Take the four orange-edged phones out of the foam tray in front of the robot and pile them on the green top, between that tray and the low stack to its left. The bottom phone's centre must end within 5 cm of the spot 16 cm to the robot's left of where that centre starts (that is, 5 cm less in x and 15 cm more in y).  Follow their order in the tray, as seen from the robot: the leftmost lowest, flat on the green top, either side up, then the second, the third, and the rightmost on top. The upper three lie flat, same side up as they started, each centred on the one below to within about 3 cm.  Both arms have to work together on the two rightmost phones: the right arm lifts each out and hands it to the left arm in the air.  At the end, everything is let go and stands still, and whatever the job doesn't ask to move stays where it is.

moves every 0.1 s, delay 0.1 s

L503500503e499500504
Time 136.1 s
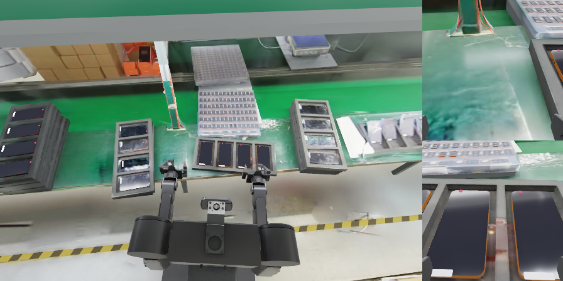C558 R568775384504536593600500496099e575774263 L458775389507534594600497494099e441774270

L511499511498501497500e497500515
L527498521495503495500e495500530
L541496532494505494500e494498548
L550494537493506495500e491494560
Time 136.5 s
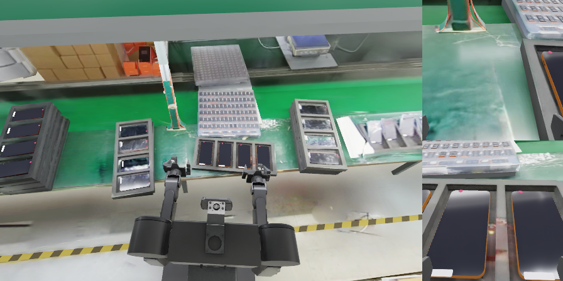C558 R568775384504536593600500496099e575774263 L468774395511538592599490492099e441773279

L553499535489507497500e489489567
L554501531486508499500e489482571
L550502527485506502500e490476572
L541505521485505506500e491470570
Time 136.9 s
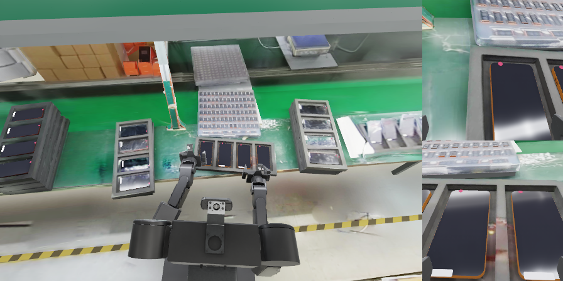C558 R568775384504536593600500496099e575774263 L490772405520554582598483488099e439767305

L530508516485504509500e492466565
L515510513485501511500e492464557
L503510511487498512500e493464549
L495508509490497511500e494468539
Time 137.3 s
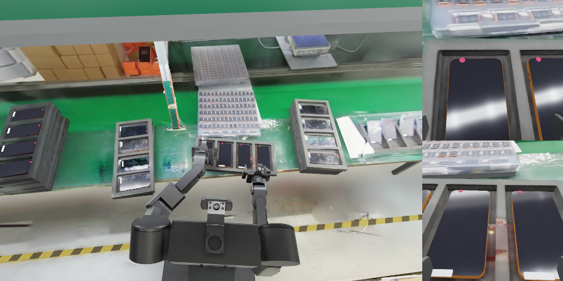C558 R568775384504536593600500496099e575774263 L502774409514571569599491488099e439756327

L491508507492497509500e494475528
L488507505495497507500e495484516
L489505503497498504500e496492507
L490505502498498502500
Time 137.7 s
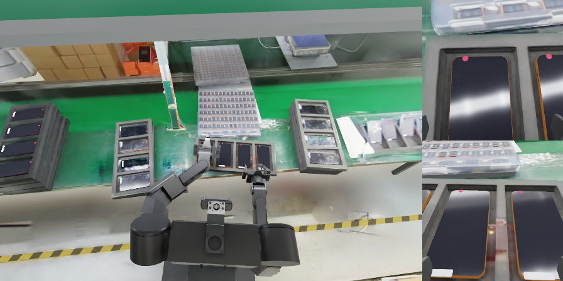C558 R568775384504536593600500496099e575774263 L502775410508576565599499490099e439749336

L491504502
L491504502
L492503502
L492503502
L492503502
L493502502
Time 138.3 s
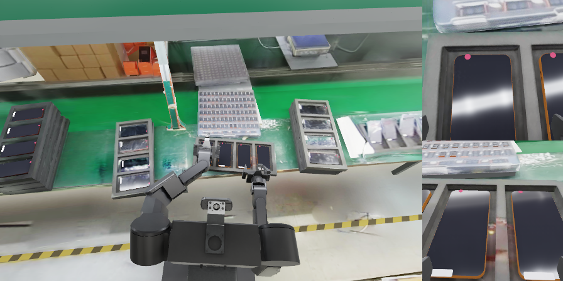C558 R568775384504536593600500496099e575774263 L501776411506576565600499491099e439748336

L496501501
hold
hold
hold
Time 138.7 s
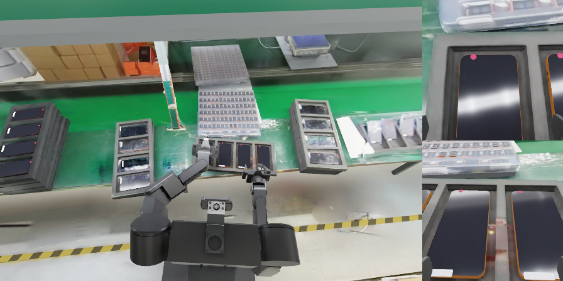C558 R568775384504536593600500496099e575774263 L500776411506576564600500492099e438748337

L499503500500500500483
L499506500500500500483
L499514500500499500491
L499521500
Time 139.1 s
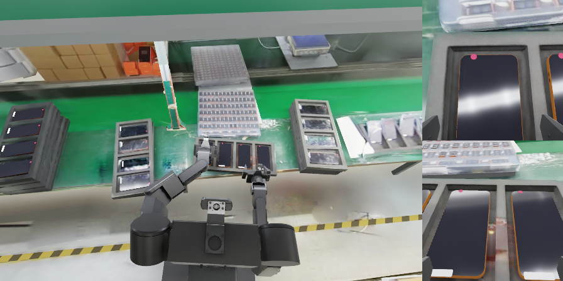C558 R568775384504536593600500496099e575774263 L499777412505575565600500492081e438748336

L500523498
L502524495
L503516496
L504507497
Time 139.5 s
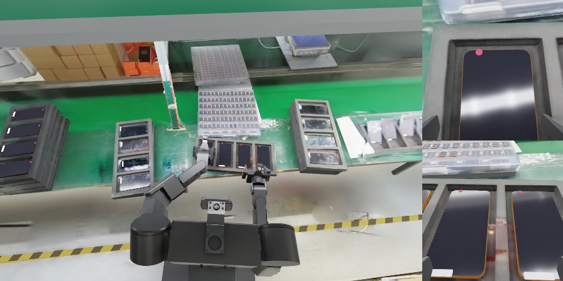C558 R568775384504536593600500496099e575774263 L497784412503576565600502493081e438750335

L506502497
L507502497
L507502497
L507502497
L507502497
L507502497
L507502497
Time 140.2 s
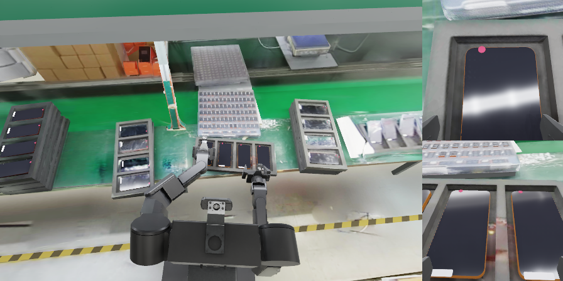C558 R568775384504536593600500496099e575774263 L497785412503576565600502493081e438750334

L506500499
L502500500
hold
hold
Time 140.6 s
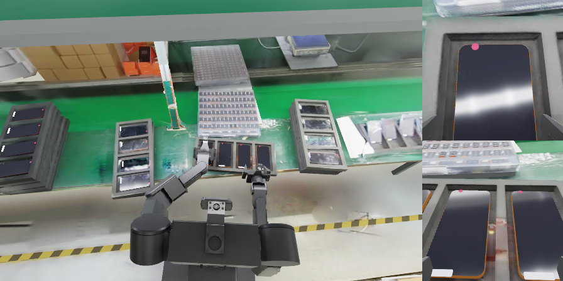C558 R568775384504536593600500496099e575774263 L498785412504576565600501492081e439751334

L503503500500501500500
L505506500500503500500
L505511499
L502514498
L501513497
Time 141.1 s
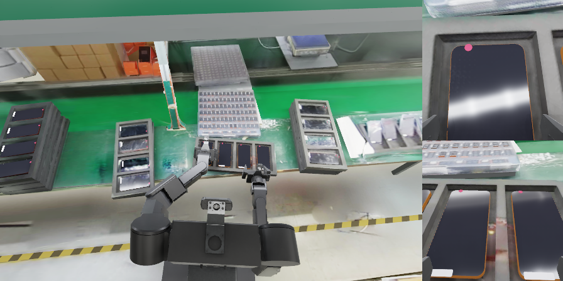C558 R568775384504536593600500496099e575774263 L500788412506576565599501490081e439751334

L500509498
L500504500
hold
hold
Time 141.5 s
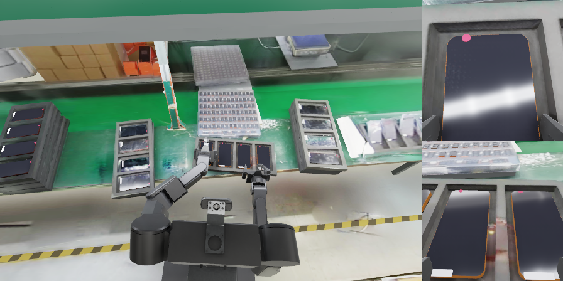C558 R568775384504536593600500496099e575774263 L499790411506576565599501490081e440752333

hold
hold
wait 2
L500501500500500500496
L500503500
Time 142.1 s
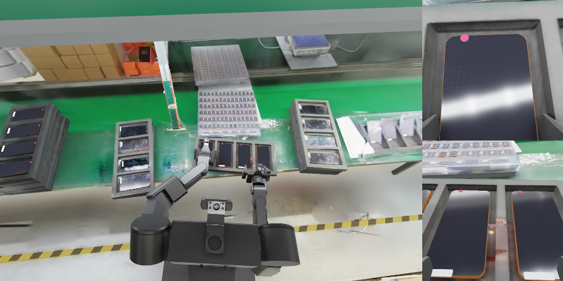C558 R568775384504536593600500496099e575774263 L500790411506576565599501490080e440752333

L500502500
L500502499
L500501499500500500460
L500501500500500500460
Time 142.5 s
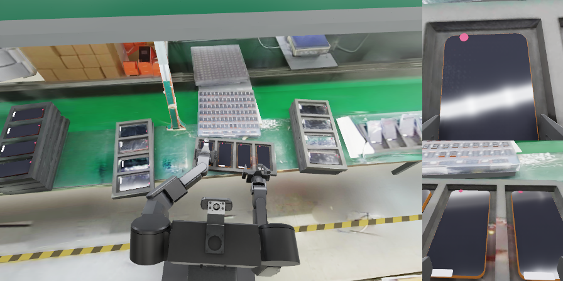C558 R568775384504536593600500496099e575774263 L500790412506576565599501490074e440752333

L500501499499500500460
L500501499499500500460
L500501500500500500460
L498490500502501499490
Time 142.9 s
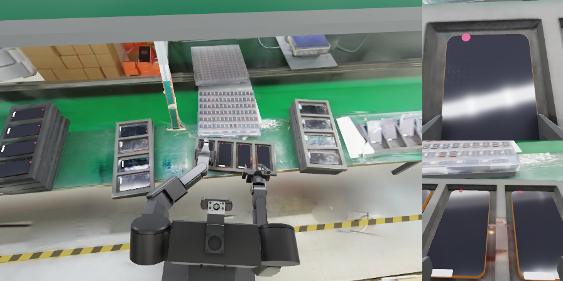C558 R568775384504536593600500496099e575774263 L500790412506576565599501490074e440752332

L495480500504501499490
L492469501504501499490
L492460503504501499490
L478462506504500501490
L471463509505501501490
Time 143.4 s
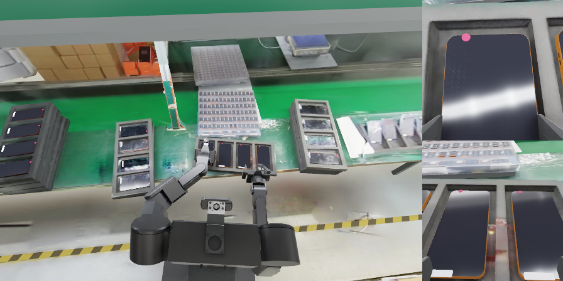C558 R568775384504536593600500496099e575774263 L499784409509578563599498488073e435751332

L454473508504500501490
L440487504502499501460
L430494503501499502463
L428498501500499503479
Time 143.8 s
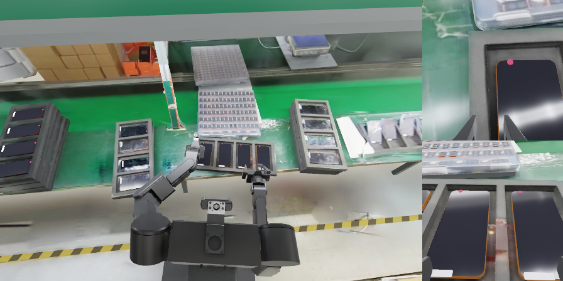C558 R568775384504536593600500496099e575774263 L480778413509576564599498488004e424748331

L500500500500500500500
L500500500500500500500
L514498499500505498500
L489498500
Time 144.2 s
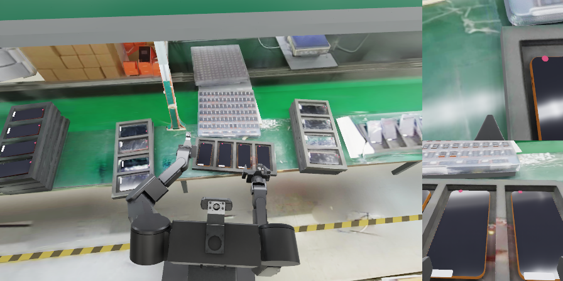C558 R568775384504536593600500496099e575774263 L478780412512577562599496486000e419747328

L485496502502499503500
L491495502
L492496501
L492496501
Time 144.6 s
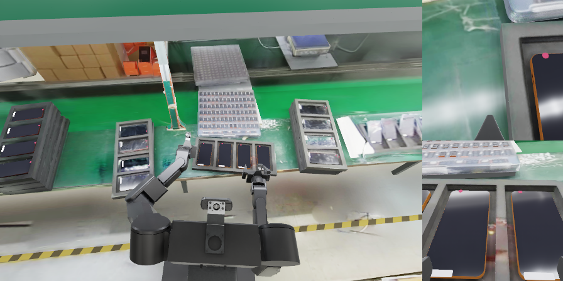C558 R568775384504536593600500496099e575774263 L476780412511577563599497487000e418746328

L495496501501499502540
L499496500500499502540
L511495499499499502540
L519494499499500503540
L537494497499502502540
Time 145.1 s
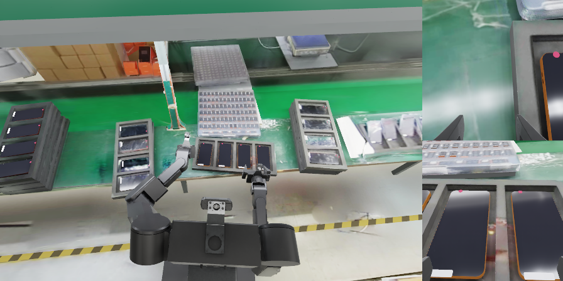C558 R568775384504536593600500496099e575774263 L476780411506579561600499491055e421747330

L544492498499501502526
L538497498498501502510
L531502499498501502500
L516507500
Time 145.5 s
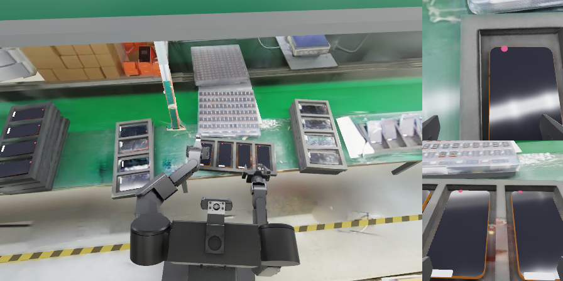C558 R568775384504536593600500496099e575774263 L491780409506581558600500490081e430748334

L510509500
L503507500
L500505500
L500502500
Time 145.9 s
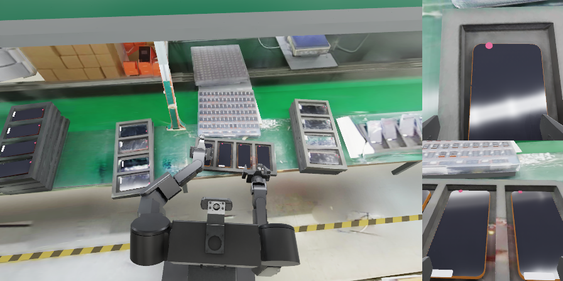C558 R568775384504536593600500496099e575774263 L494782409505581558600500491081e434748335

L500502499
hold
hold
hold
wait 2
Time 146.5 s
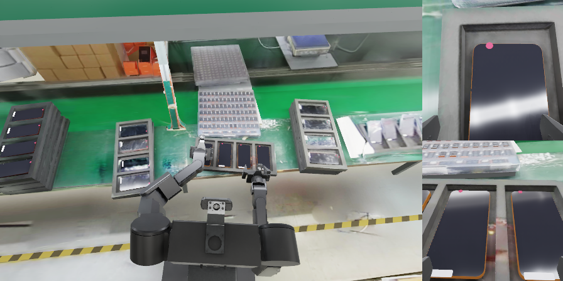C558 R568775384504536593600500496099e575774263 L494783409505581558600501490081e434748335

hold
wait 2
L505501500499500500500e504500502
L514503499498501499500e510501504
L519503499498502498500e513501504
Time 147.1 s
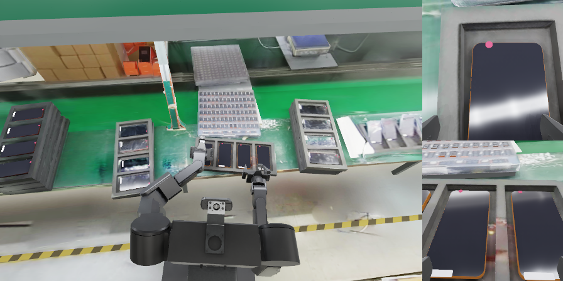C558 R568775384504536593600500496099e575774263 L495784409504582558600502490081e435749335

L514500499e509500503
L504498501
L499498502
L499498502
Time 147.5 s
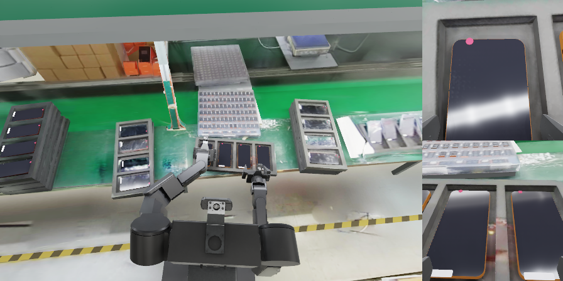C558 R568775384504536593600500496099e575774263 L498784408506582557599500489081e437749335

L500498501
L500498501
hold
L500498501
L500498501
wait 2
L499503501500499500500
L498506500
L498509500
L500510501
L500509499
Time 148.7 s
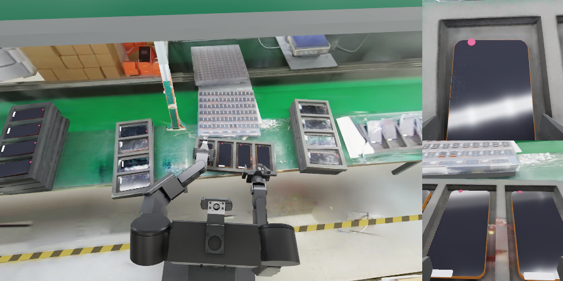C558 R568775384504536593600500496099e575774263 L498786409506582558599501490081e437749335

L501507497
L502503498
L503501499
L503501499
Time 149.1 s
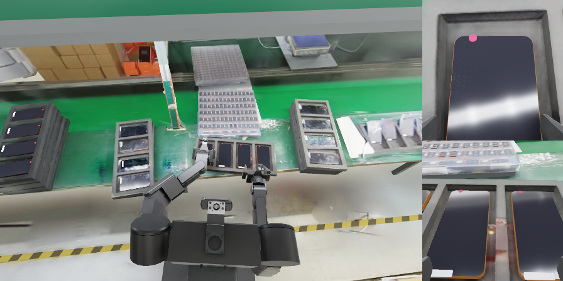C558 R568775384504536593600500496099e575774263 L497787409505582557599501490081e437750335

L502501499
L502501499
L502501499
L503501499
L502501499
L502502499
L501502499
L501502499
L502502499
L501502499
L501501499
hold
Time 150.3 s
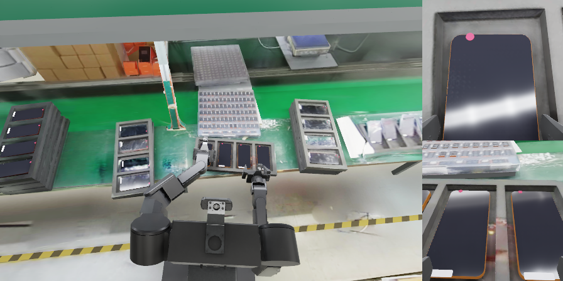C558 R568775384504536593600500496099e575774263 L498787408505582557599501490081e438750335

hold
L503503499500499500496
L504505499
L505505499
L502503499
L502502499
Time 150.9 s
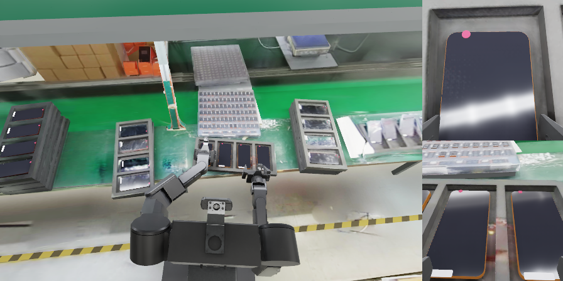C558 R568775384504536593600500496099e575774263 L499789408505582557600500490078e439750334

L501501500
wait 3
L501500500500500500460
L501500499500500500460
L502500499500501500460
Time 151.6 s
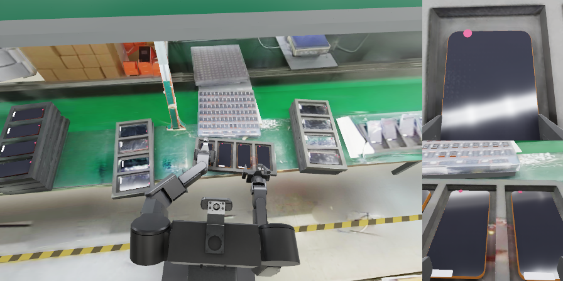C558 R568775384504536593600500496099e575774263 L499789408505582557600501491074e439750334

L502500499500501500460
L502500500500500500460
hold
hold
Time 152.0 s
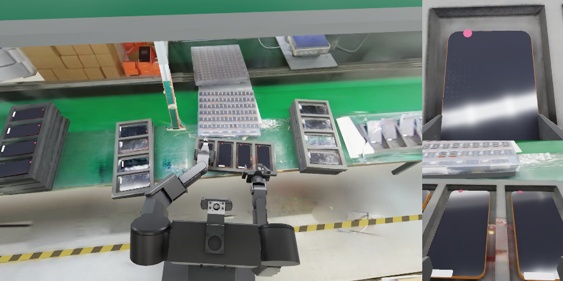C558 R568775384504536593600500496099e575774263 L499789408505582557600501491074e439750334

L498490500502501499490
L496479500504502498490
L493469501504502498490
L491459503505501499490
L477463507505500500490
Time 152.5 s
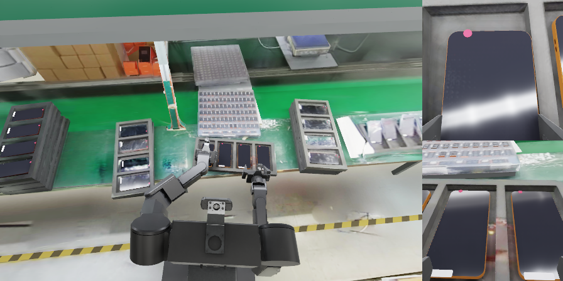C558 R568775384504536593600500496099e575774263 L500785405508583555599498489074e436750334

L470463511506500500490
L452474511506498501490
L441484510505498501490
L431491509505497501490
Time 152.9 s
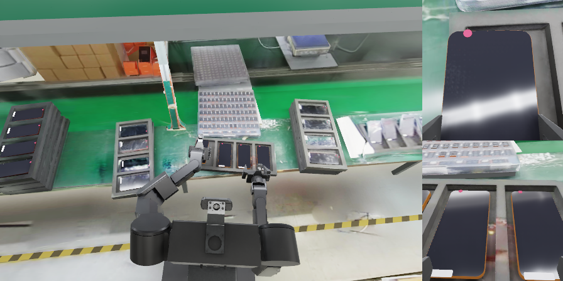C558 R568775384504536593600500496099e575774263 L486777409508580559599499488074e426747332

L428493507505497501490
L439501503503497501490
L449504504504498501490
L469512505503499501490
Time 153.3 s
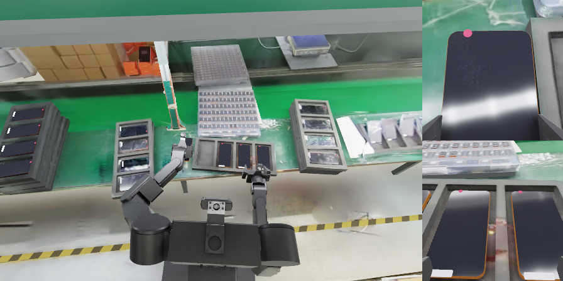C558 R568775384504536593600500496099e575774263 L466779412507578563599499489074e413745326

L476521503501497502490
L482525501
L488522501
L491512502
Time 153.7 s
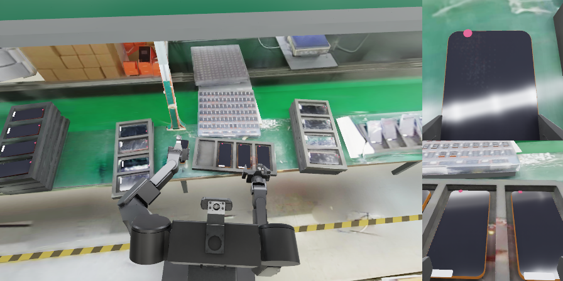C558 R568775384504536593600500496099e575774263 L460789412504577563600502491074e411746323

L495505503
L499498504
L500495504
L499494504
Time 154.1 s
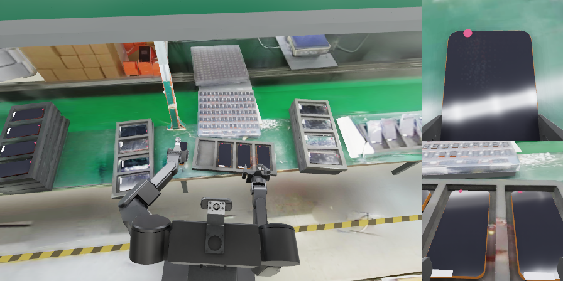C558 R568775384504536593600500496099e575774263 L459792412504578563600502491074e411747322

L498493504
L499495503
L499495502
L499496502
L499496502
L499495503
L499495503
L499495503
L499496502
L499496502
L499497501
L499496502
L499498502
L499502501
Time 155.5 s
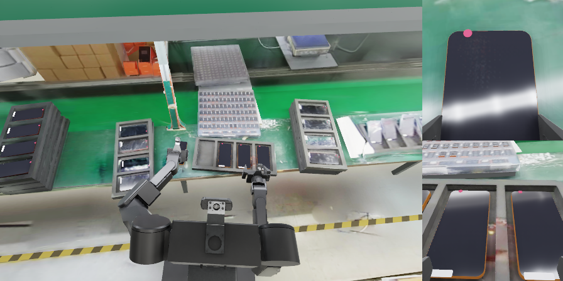C558 R568775384504536593600500496099e575774263 L459792412504577563600502492074e411747322

L499506500501500499490
L499508500
L499508499
L500505499
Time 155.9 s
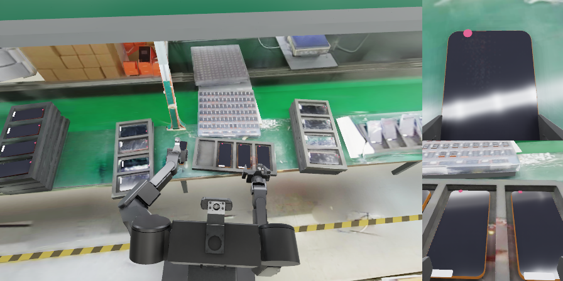C558 R568775384504536593600500496099e575774263 L459794412505577564600501492074e411747321

L501500501500500500516
L501500501500500500516
L501500500500500500515
hold
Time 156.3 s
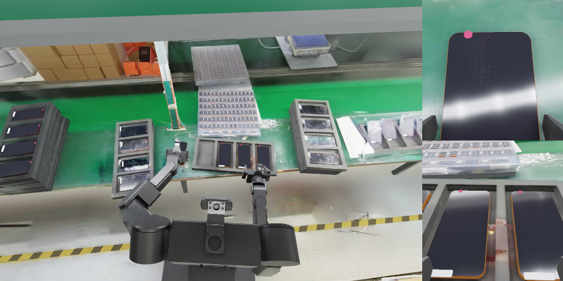C558 R568775384504536593600500496099e575774263 L459794413505576564600501492087e412748321

hold
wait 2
L500494500
L500487500
L502472500
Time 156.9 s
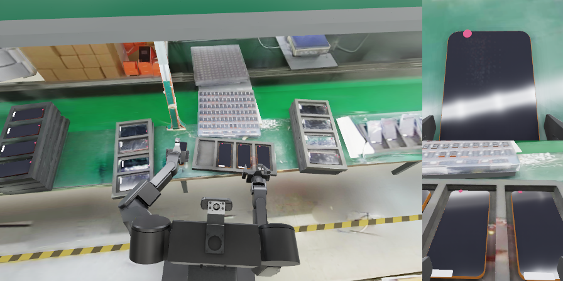C558 R568775384504536593600500496099e575774263 L459794412504578563600501492088e412747322

L503458501
L514456506504502500500
L519465506504501501500
L537483501502501501494
